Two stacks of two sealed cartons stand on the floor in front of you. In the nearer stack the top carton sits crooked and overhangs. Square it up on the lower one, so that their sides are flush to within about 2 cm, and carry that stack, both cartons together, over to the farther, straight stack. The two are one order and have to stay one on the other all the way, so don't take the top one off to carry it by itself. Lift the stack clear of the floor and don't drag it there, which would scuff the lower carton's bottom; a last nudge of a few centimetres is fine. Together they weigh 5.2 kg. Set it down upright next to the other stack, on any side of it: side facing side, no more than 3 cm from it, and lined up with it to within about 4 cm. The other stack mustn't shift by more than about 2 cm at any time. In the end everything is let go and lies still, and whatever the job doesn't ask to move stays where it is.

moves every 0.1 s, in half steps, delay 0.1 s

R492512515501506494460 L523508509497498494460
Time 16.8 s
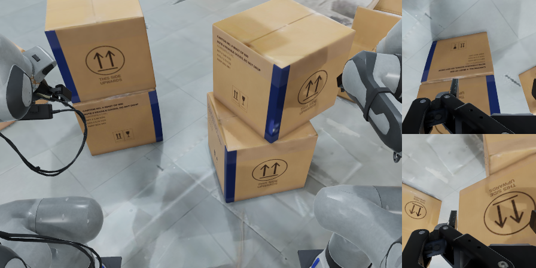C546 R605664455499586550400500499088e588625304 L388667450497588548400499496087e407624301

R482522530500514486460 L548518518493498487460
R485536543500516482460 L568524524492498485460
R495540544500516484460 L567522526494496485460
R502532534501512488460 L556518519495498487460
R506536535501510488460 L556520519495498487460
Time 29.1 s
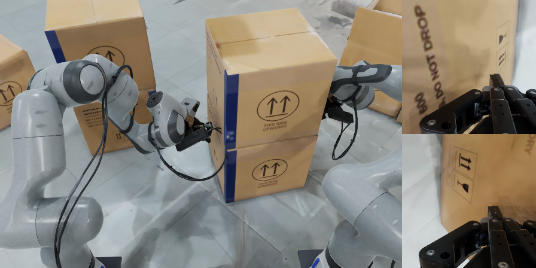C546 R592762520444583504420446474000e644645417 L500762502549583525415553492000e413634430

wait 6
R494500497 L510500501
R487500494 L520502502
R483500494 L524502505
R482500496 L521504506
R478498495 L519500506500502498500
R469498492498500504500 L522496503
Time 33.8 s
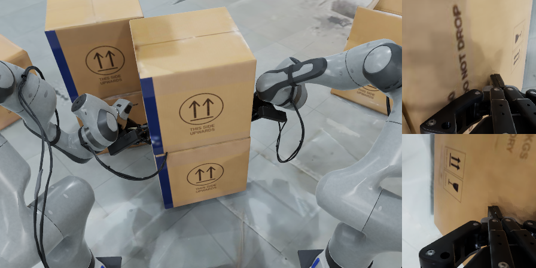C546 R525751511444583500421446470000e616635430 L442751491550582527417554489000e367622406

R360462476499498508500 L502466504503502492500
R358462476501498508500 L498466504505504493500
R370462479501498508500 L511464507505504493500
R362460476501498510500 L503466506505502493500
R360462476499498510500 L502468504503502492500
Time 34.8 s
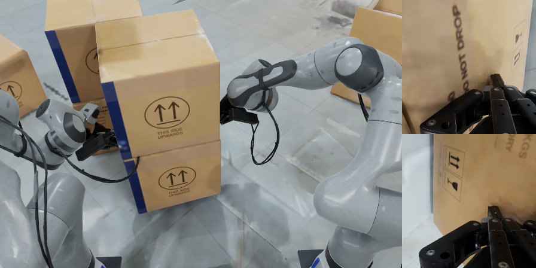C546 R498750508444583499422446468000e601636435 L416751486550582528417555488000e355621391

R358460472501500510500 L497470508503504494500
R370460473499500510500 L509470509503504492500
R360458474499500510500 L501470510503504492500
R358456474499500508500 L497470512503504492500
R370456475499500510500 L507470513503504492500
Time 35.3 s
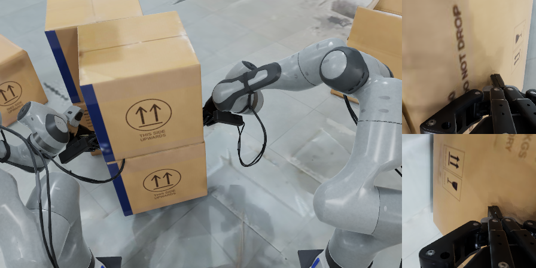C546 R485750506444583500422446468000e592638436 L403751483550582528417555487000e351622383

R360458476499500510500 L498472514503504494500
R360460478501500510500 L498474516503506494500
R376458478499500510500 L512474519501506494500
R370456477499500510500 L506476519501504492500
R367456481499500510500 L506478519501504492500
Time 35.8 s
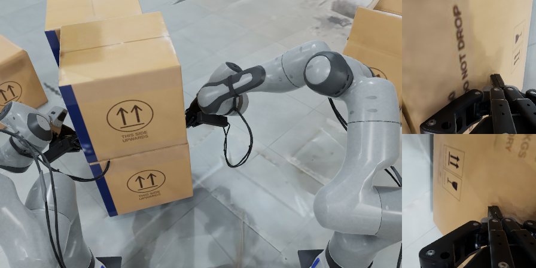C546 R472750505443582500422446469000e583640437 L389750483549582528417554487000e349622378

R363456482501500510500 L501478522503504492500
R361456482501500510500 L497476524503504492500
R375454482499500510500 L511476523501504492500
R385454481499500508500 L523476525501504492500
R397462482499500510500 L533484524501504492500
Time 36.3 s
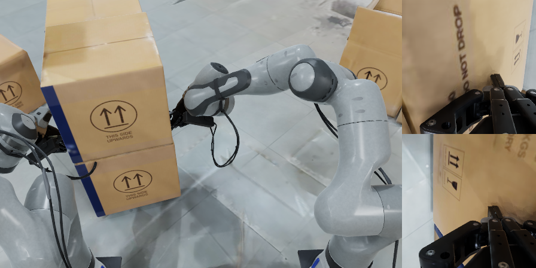C546 R460750506443582500422446469000e574644438 L377750483550582528417555487000e346624375

R400470480501500510500 L535492524501504494500
R406482477499500510500 L544502521501506494500
R412482478499500510500 L550502520501506494500
R420478479501500510500 L556502521503504492500
R424478479501500510500 L556502521503504492500
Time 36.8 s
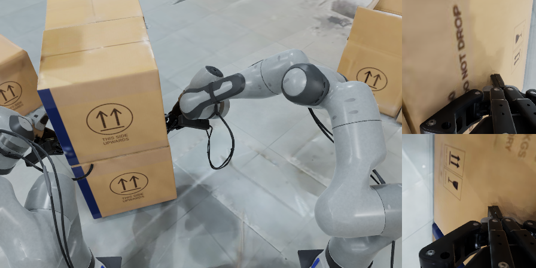C546 R457755506444583500421447469000e571648439 L374755483550582528417554487000e344627377

R426480481501500510500 L554500520503504494500
R430480482499500510500 L552498520501504494500
R435480486499500510500 L552496522
R439486487499500508500 L552502522500502496500
R449496488499500508500 L548508520
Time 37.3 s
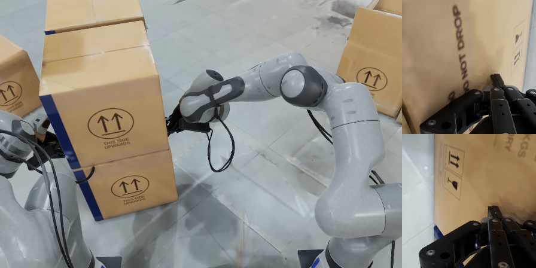C546 R456758506444583500422447468000e570650439 L374759483550582528417554488000e343629378

R459506489499502506500 L542514517
R475516493498502502500 L531518512500500498500
R488524497498502500500 L517518508500500500500
R488522497 L517516506
R498520500 L508512503
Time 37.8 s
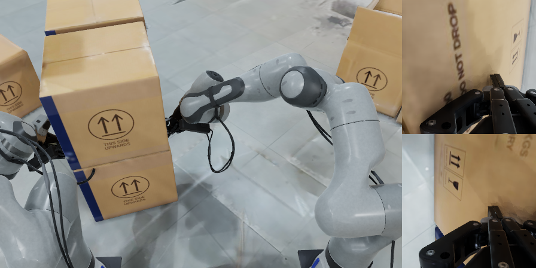C546 R457759506444583500421447469000e570651440 L373760483548583529416553487000e343629379

R504514500500500500500 L498508500498500500500
R512512503e498500500 L490508499
R510506503 L492504499
R510500503 L488502499
R512500501 L486502496
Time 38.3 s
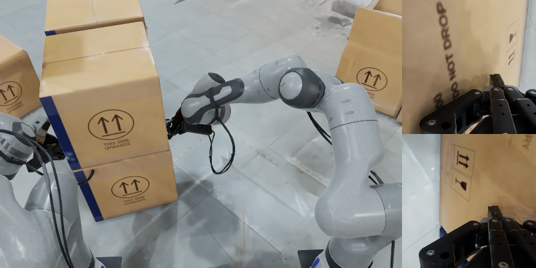C546 R459762507444583500421447469000e570652440 L372761483548583528416553487000e343630379

R518502502 L482502496
R518502502 L482502496
R514498500 L484500496
R510500499 L488500497
R506500499 L492502499
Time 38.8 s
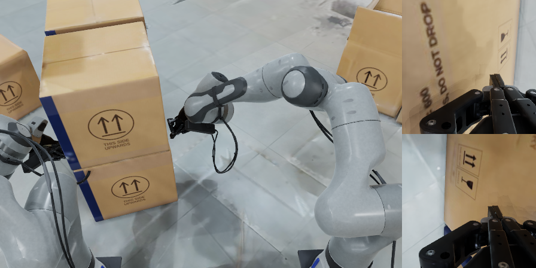C546 R462762508444583500421447469000e572651440 L368761482548583528416553487000e342630378

L498502502
hold
hold
hold
hold
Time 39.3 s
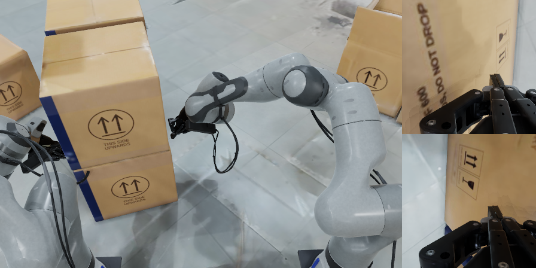C546 R462762508444583500421447469000e572651440 L368761482548583528416553487000e342630378

hold
hold
hold
R530492503500500498540 L473492487500500500540
R558484505500500498540 L449484474500500500540
R558484505500500500540 L451482472500500500540
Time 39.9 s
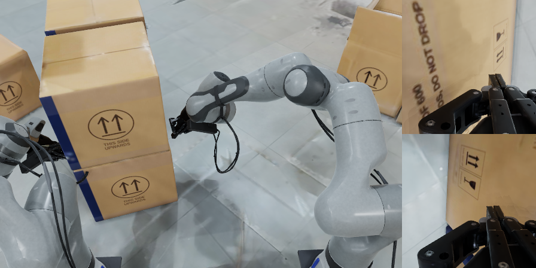C546 R466761509444583500421447469008e574650440 L365761481548583528416553487007e342630377

R553474494498498500540 L459472467500500500540
R552468488500500500540 L463464468502500500540
R557446476500500500540 L461444451500500500540
R554438468500500500540 L472436444500500500540
R536442464498500500536 L493438453500500500540
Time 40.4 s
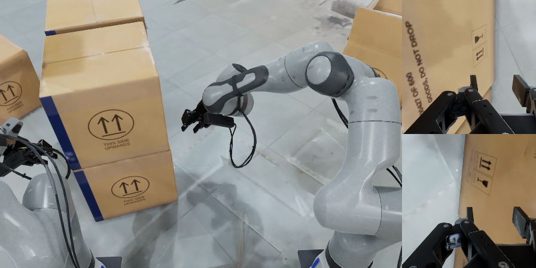C546 R480752507444583501421447469057e586639437 L353752472548583528416553486052e345624366

R528446467500500500526 L499442458500500500531
R524452471500500500516 L498450462500500498522
R525458473500500500506 L496454463500500500513
R512476483 L500474480
R505492493 L503490492
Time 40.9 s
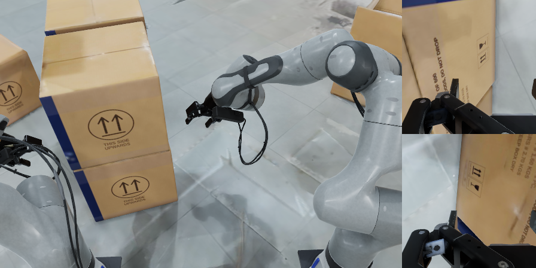C546 R487739500444583501421447469088e593627429 L351739462548583528416553486087e354615356

L506502503
R500504502
hold
hold
hold
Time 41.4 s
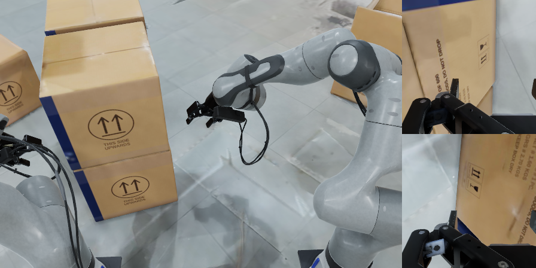C546 R487739499444583501421447469088e594627429 L351739462548583528416553486087e356614355

hold
hold
hold
hold
hold
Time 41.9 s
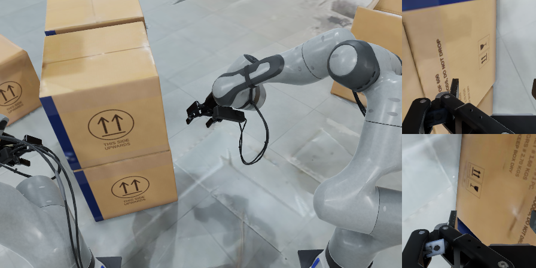C546 R487739499444583500421447469088e593627429 L351739462548583528416553486087e356614355

hold
hold
hold
hold
hold
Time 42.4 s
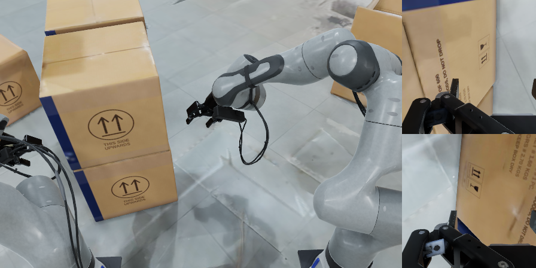C546 R487739499444583500421447469088e593627429 L351739462548583528416553486087e356614355

hold
hold
hold
hold
hold
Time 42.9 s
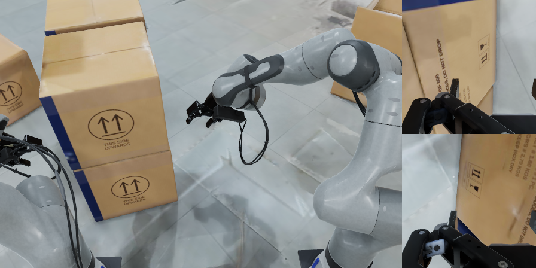C546 R487739499444583500421447469088e593627429 L351739462548583528416553486087e356614355

done
